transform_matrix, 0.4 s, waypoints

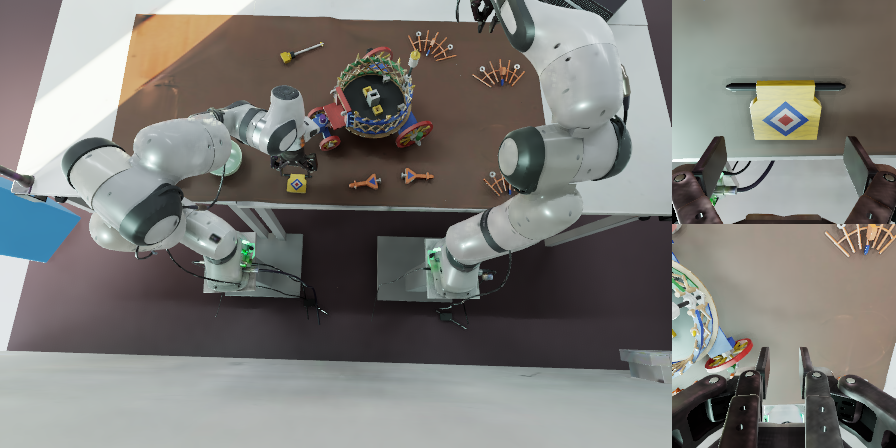R 544 -371 375, -2 -5 -100, 1 -100 5, 26. L 231 163 50, -26 2 -96, -4 -100 -2, 88. Camera -219 11 1142, 25 1 -97, 3 -100 0
right matrix: 1.000 0.014 -0.017 0.544 0.013 -0.999 -0.047 -0.371 -0.017 0.047 -0.999 0.375; gripper: 0.026
left matrix: 0.964 -0.038 -0.264 0.231 -0.032 -0.999 0.025 0.163 -0.265 -0.015 -0.964 0.050; gripper: 0.088

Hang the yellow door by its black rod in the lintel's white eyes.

right matrix: 1.000 0.014 -0.017 0.544 0.013 -0.999 -0.047 -0.371 -0.017 0.047 -0.999 0.376
left matrix: 0.964 -0.041 -0.264 0.224 -0.034 -0.999 0.029 0.163 -0.264 -0.019 -0.964 0.018
